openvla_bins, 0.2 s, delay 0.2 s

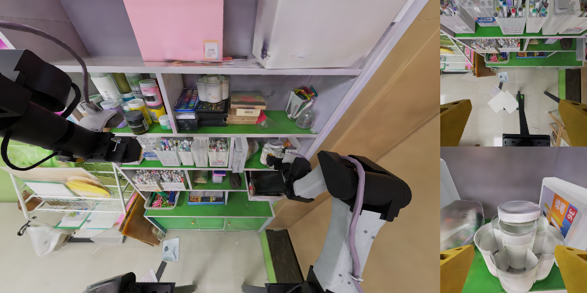R 323 50 674, 4 -55 83, 100 5 -2, 88. L -282 24 334, -2 35 94, 100 1 2, 94. Camera 610, 1 -74 -67

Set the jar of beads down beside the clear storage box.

127 140 108 126 130 130 239 128 128 128 128 128 128 255
